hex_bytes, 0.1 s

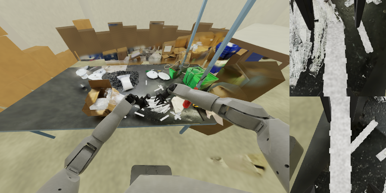R 102 636 475, -69 67 -26, -31 5 95, 45. L 21 633 449, 68 70 21, 29 1 -96, 18. Base. Camera 863, -1 75 66, 100 2 0

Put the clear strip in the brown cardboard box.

7DC7CC7DB7FF7E48467BD76A79477883C7EE7B6FFF800800800
